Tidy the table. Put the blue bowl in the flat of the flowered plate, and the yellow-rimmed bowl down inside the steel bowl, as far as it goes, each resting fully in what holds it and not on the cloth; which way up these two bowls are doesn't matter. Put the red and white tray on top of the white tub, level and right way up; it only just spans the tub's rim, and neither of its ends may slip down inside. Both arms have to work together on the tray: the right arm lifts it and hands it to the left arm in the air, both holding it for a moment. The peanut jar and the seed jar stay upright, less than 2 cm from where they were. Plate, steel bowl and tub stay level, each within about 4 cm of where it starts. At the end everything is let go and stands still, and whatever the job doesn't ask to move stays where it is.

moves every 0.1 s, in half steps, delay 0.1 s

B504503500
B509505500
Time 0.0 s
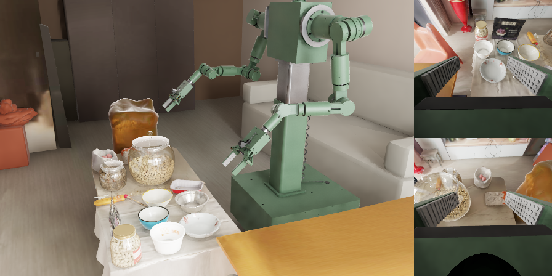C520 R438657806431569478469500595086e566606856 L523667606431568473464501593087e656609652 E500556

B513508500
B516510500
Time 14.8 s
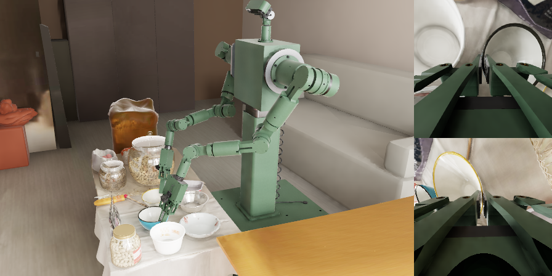C520 R446731681487588454522547585004e520644761 L452731609463592490437482575005e559636611 E500556

hold
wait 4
R502480501 L502474501
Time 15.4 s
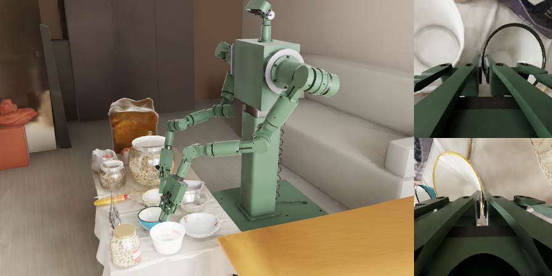C520 R445731681487588454522547585004e520645761 L452731609463592490437482575005e559637611 E500556

R502458501 L502444501
R503430499 L511428498
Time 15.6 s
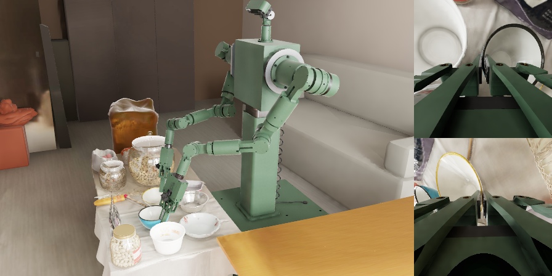C520 R446727682488588455522547586003e521645761 L453726609463593490437483575005e560637612 E500556

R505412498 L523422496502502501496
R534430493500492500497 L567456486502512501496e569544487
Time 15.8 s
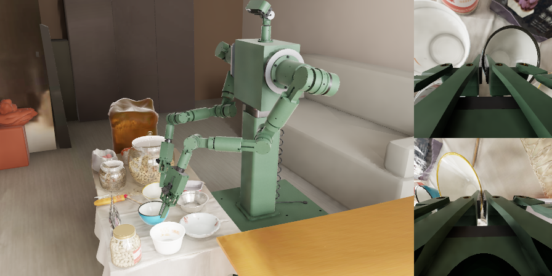C520 R447718682488588455522547586003e522645760 L455717608463593491437483576000e564640613 E500556

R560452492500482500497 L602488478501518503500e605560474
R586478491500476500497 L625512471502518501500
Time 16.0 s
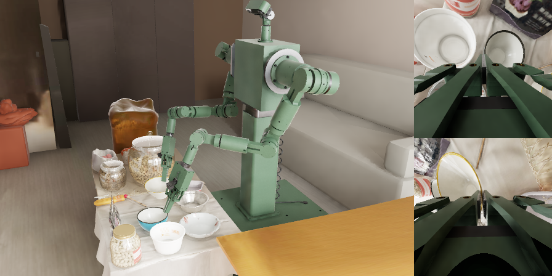C520 R453712681491589455516546587003e525645760 L466715606462592494443482580000e574645611 E500556

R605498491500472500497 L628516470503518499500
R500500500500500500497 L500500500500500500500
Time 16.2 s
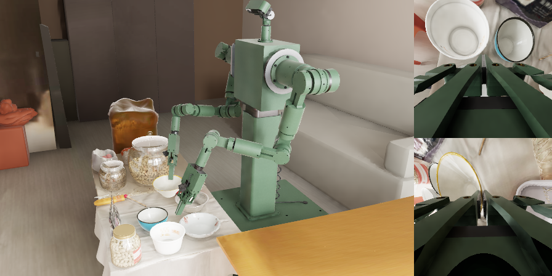C520 R464712680496589454507546588003e528645760 L479716603461592497449481584000e582648609 E500556

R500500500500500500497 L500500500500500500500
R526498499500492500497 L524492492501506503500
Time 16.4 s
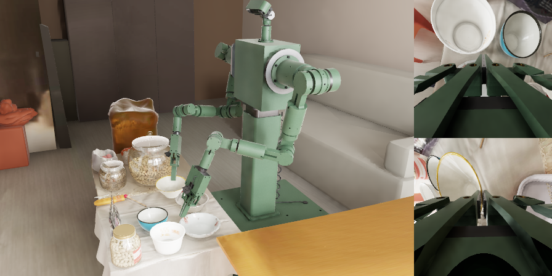C520 R462712681495589454508546588003e530646760 L476715603461592497448481583000e585649608 E500556

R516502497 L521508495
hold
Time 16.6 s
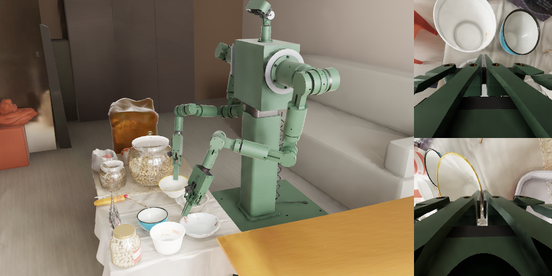C520 R464712680496589454507546588003e530646761 L479716603461592498449481584000e587650608 E500556

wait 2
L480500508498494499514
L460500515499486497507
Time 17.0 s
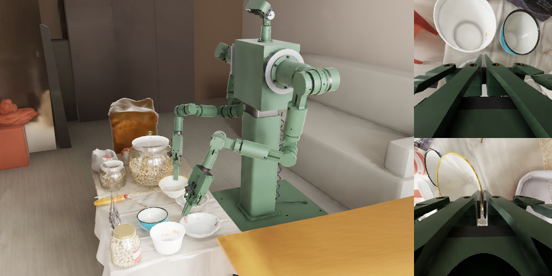C520 R464712680496589454507546588003e530646761 L478716603462592496447481583000e585649609 E500556

L431498526500478500514
L411498533498472499507
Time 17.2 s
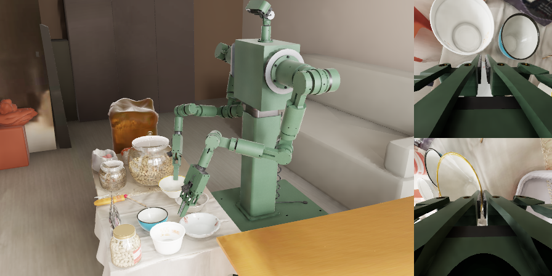C520 R464712680496589454507546588003e530646760 L471716605463592493440482578008e578646612 E500556

L425496530498478499511
L441492521498484499508
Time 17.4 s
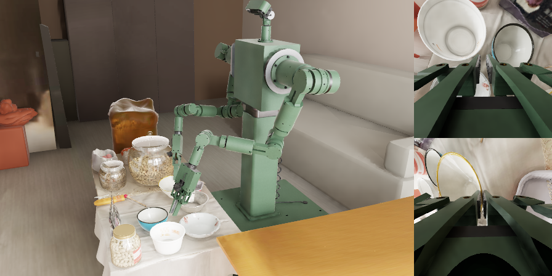C520 R464712680496589454507546588003e530646760 L463716609464593489433483572014e570642615 E500556

L471498509500492500506
L490496503e491498488
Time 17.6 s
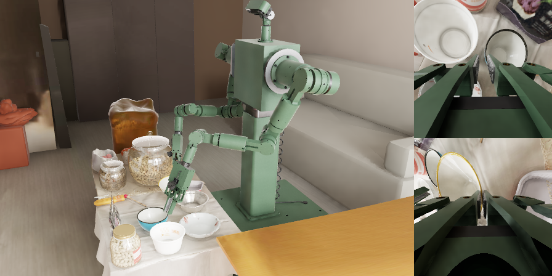C520 R464712680496589454507546588003e530646761 L459716610464593487431483570017e566640616 E500556

Le498502487
hold
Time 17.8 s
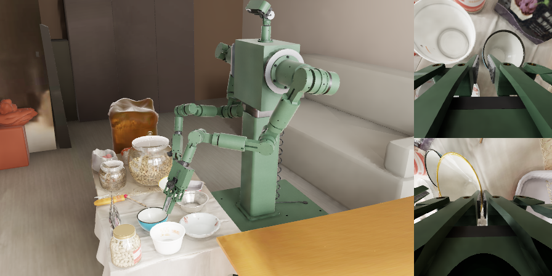C520 R464712680496589454507546588003e530646761 L459716610464593488431483570018e565640615 E500556

hold
hold
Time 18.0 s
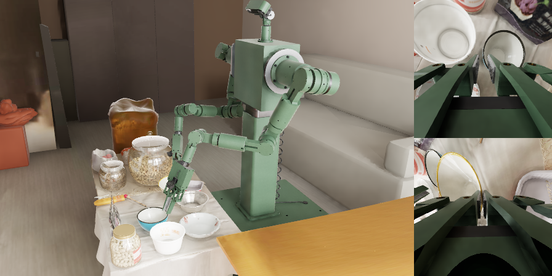C520 R464712680496589454507546588003e530646761 L459716610464593488431483570018e565640614 E500556

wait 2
L491522495
L483544489
L479558486498498499500
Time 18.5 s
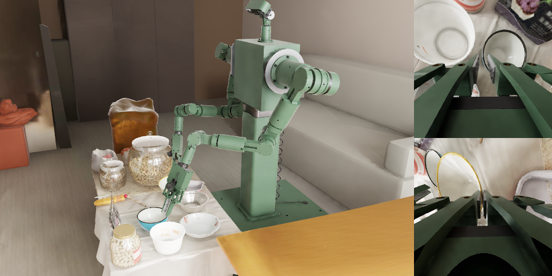C520 R464712680496589454507546588003e530646761 L457720609464593488431482570018e563639613 E500556

L477564487
L481550489
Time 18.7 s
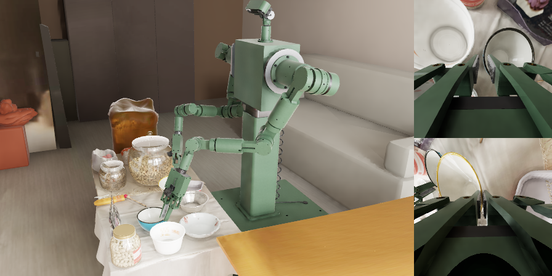C520 R464712680496589454507546588003e530646761 L455728608464593487430483569018e561638612 E500556

L486534491e477488477
L493516495500500500483e487494483
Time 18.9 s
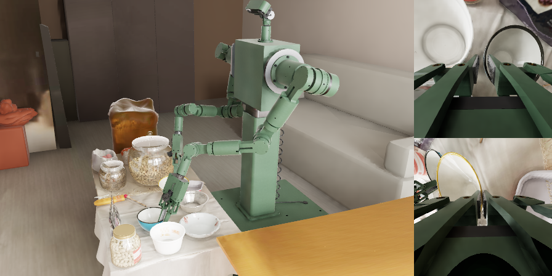C520 R464712680496589454507546588003e530646761 L453731608464593487430483569018e558637610 E500556

L497504497500500500483
L500502500500500500490
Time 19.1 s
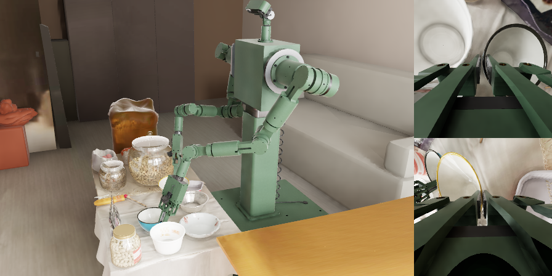C520 R464712680496589454507546588003e530646761 L453732607464592487430483569005e558636609 E500556

hold
hold
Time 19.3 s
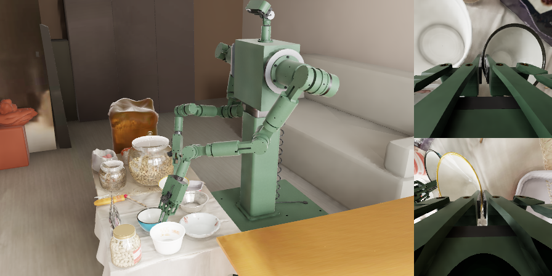C520 R464712680496589454507546588003e530646761 L453731607464592487430483569005e558636609 E500556

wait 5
R508502501500498500497 L500472500
R515502501500496500497 L500444500
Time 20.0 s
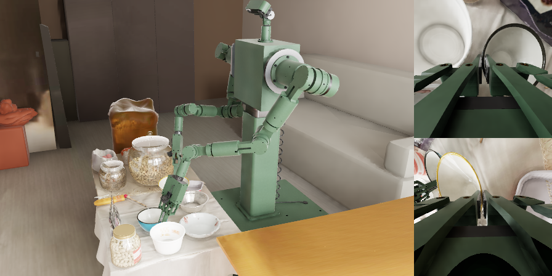C520 R465712680496589454507546588003e531646761 L454729607465593487430484569005e558637609 E500556

R522502499500494500497 L509428499
R529502498502492501497 L522422497502502501496
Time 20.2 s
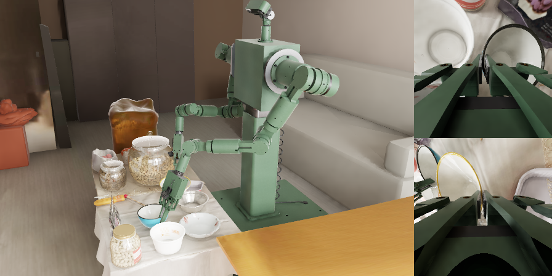C520 R467712680497589454505546589003e532646761 L454721607465593487430483570005e560638610 E500556

R537502497502490501497 L565454490502514501496
R542502496500490500497e513506516 L600488481501524503496
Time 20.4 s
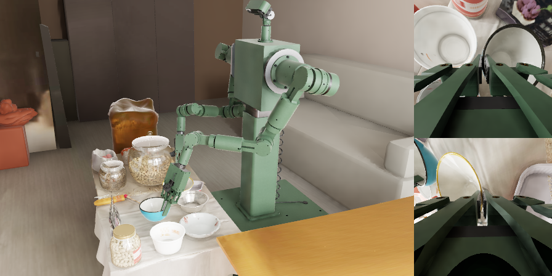C520 R471712680498589454502546589003e533646762 L460715606464593489434483573005e567642609 E500556

R543502499500490500497e511506517 L623510477502526501496
R542504500502488501497 L628514474502526501496e629546455
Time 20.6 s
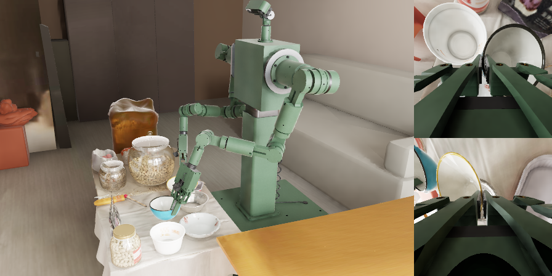C520 R475712679500589454498546589003e535647763 L473715603462592493442482579005e580648606 E500556

R537502498501490498497 L628514474502524501496
R532502499501492498497 L626514475502524501496
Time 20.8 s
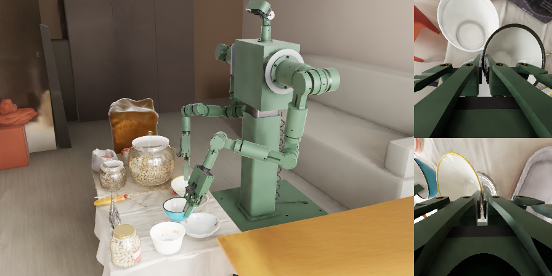C520 R479712679502589455495545589003e536647764 L487717600462592498450481584005e594651601 E500556

R524502498500494500497 L597512480502518501496
R518502498500496500497 L569508485503512499496
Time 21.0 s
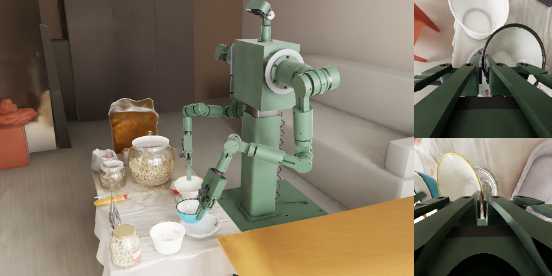C520 R482712679503589455493545589003e537647764 L498718598461592501456481588005e605652597 E500556

R509502499 L534504493500506500496
L508502496
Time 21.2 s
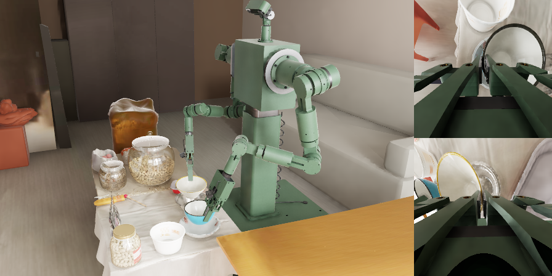C520 R483712679504589455492545589003e538647764 L503718597462592502458481589005e609652596 E500556

hold
hold
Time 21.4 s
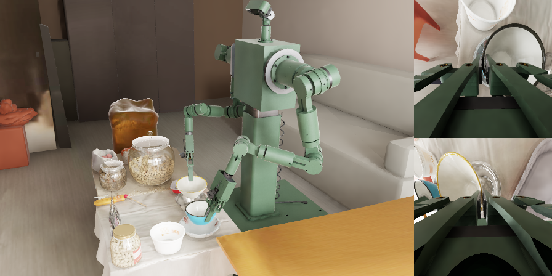C520 R483712679504589455492545589003e538647764 L503718597462592502458481589005e610652595 E500556

hold
R502528501502498501497 L497520501502502501496
R502556501 L497542501
R501564503 L500546500
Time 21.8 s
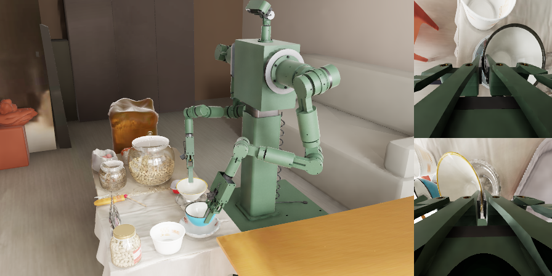C520 R483718678504589455491545589003e538647764 L502723597461592503459480589005e611652595 E500556

R499562502 L500542500
R499548502 L500532500
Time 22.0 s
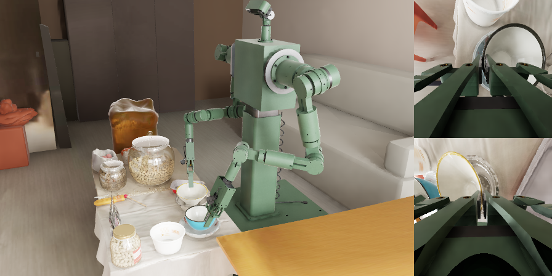C520 R483724678504589455491545589003e538647765 L502727597461592503459480589005e611652595 E500556

R499532502 L502524501
R499516502 L502512501
